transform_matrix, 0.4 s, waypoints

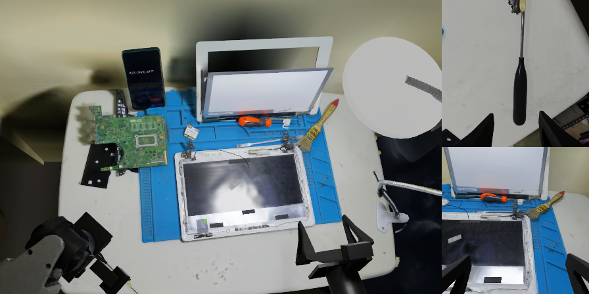R 444 -250 130, 93 -1 -36, 0 -100 1, 89. L 470 208 56, 1 1 -100, -65 76 1, 42. Camera 442 53 834, 24 -17 -95, -15 -98 14
right matrix: 0.361 -0.002 0.932 0.444 0.008 -1.000 -0.006 -0.250 0.932 0.009 -0.361 0.130; gripper: 0.089
left matrix: -0.757 -0.654 0.005 0.470 -0.654 0.757 0.012 0.208 -0.012 0.006 -1.000 0.056; gripper: 0.042

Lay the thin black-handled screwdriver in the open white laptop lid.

left matrix: -0.758 -0.652 0.005 0.468 -0.652 0.758 -0.001 0.207 -0.003 -0.004 -1.000 0.053; gripper: 0.041
